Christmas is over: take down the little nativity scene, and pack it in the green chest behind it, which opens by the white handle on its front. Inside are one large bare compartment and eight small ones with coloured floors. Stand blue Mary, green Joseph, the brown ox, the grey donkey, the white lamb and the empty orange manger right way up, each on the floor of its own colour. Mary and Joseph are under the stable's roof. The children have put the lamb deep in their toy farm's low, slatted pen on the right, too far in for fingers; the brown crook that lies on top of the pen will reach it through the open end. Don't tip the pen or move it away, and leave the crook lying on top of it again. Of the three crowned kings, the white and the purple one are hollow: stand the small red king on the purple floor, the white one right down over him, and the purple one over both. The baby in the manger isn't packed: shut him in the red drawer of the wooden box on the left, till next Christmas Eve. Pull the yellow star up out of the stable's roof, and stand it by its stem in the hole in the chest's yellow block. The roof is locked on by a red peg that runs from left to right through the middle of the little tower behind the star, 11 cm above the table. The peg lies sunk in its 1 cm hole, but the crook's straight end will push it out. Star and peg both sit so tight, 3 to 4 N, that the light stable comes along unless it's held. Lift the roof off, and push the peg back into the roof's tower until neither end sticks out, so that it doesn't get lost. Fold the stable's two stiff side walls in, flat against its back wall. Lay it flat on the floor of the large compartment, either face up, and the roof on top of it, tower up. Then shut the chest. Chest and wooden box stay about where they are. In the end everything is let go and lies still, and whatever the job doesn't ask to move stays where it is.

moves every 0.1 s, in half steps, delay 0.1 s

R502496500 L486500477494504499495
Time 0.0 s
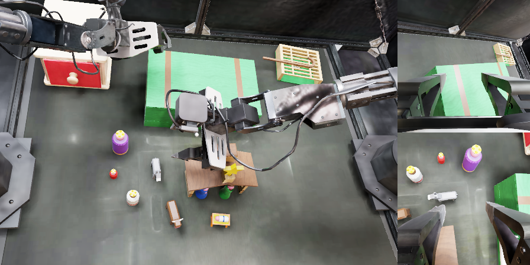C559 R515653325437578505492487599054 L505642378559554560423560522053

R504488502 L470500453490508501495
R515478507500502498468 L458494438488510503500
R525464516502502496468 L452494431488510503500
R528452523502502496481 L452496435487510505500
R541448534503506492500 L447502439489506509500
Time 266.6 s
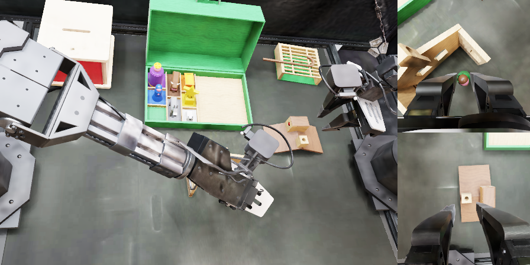C559 R593643338466594495490502599027 L549667309527589538418500557018

L500500500500500500491
L506458499500500496490
L510418499499500494490
L496410502499500494490
L484418504499498494490
L471436509
L461448512500496498490
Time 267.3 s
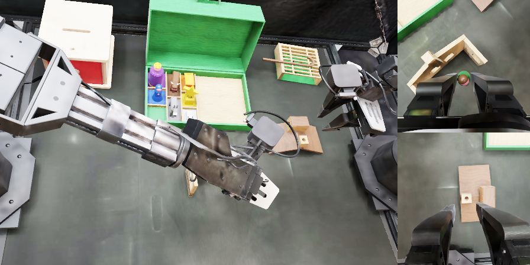C559 R593643338466594495490502599027 L547656310527589538417501556018

L459450514
L457450514
L457450514500496498490
L457452514
L456456518500494498490
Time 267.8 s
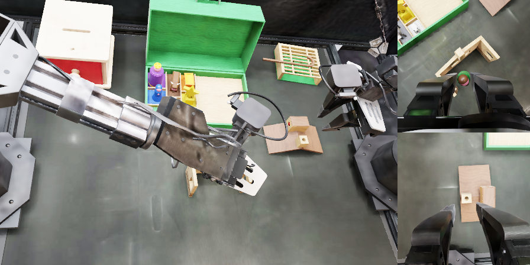C559 R593643338466594495490502599027 L538648312526588538416502554018

L456458518
L456464524500494500490
L455468528500492500490
L457472534500492500490
L458478538500490500490
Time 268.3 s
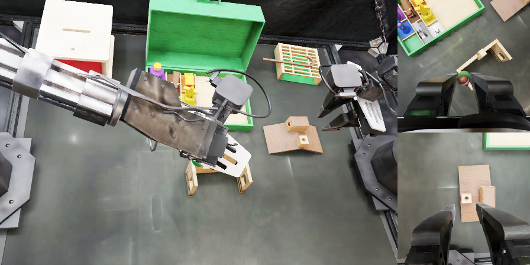C559 R593643338466594495490502599027 L529640316525588540414502550018

L455488552500486498490
L450498564500484500490
L463500553500488500490
L471508556500486500490
L472518560502484500490
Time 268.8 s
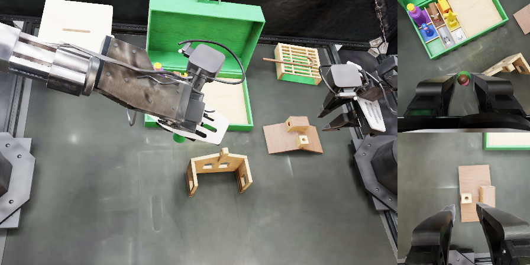C559 R593643338466594495490502599027 L518638327520589542408502540018

L471524570502482500490
L473532574502482500490
L477542572500482502490
L481546571500482502490
L485538549500488504490
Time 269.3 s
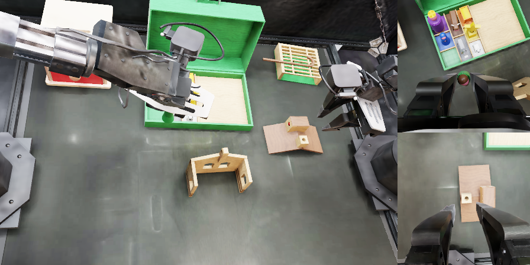C559 R593643338466594495490502599027 L513643340516588544404502529018

L486536545502490504490
L488534543502490502490
L488534545500490502490
L488530541500490502490
L493522528500494502490
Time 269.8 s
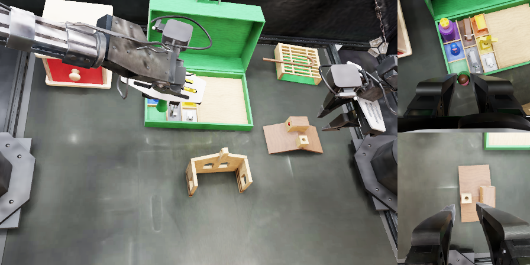C559 R593643338466594495490502599027 L510650352510589545402502519018

L497524514
L499526508
L497528508
L497524508500498502490
L495524508
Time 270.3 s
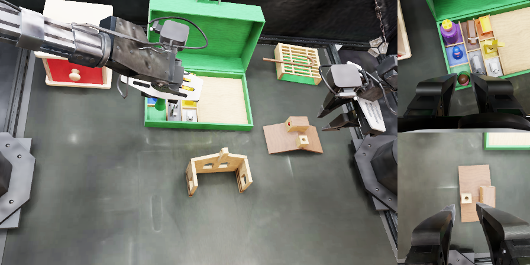C559 R593643338466594495490502599027 L509654354509589545402502518018

L497524506
L497524506
L497518506
L498512504
L496510504
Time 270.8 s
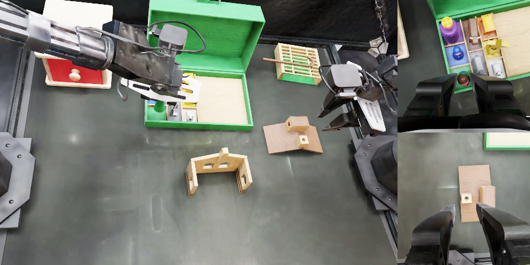C559 R593643338466594495490502599027 L509657355509589545401501517018

L498508502
L498508502
L498508502
L498504502
hold
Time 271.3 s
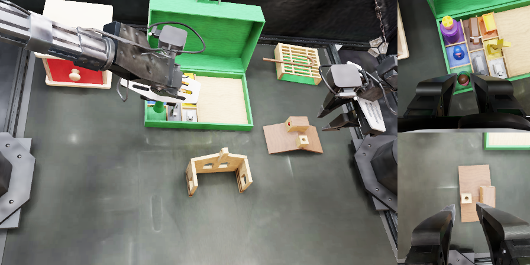C559 R593643338466594495490502599027 L509658355508589545401501517018

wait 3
L500514500502498500490
L502522502504498498490
L502520502
L502518500
L502516498
